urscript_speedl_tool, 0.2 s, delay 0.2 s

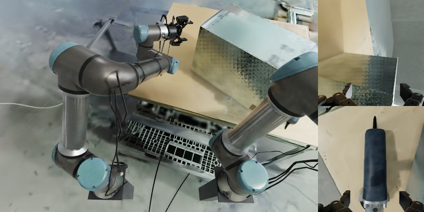R 806 792 518, 16 97 20, -79 0 62, 87. L 159 618 832, 81 32 49, 22 -94 24, 88. Camera 933, 0 86 51, 100 0 0

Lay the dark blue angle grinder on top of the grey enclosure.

speedl(in_tool([-0.001, 0.000, 0.015, 0.00, 0.00, 0.00]), a=5) # right
rq_move(0) # right
speedl(in_tool([0.000, 0.000, 0.000, 0.00, 0.00, 0.00]), a=5) # left
rq_move(0) # left
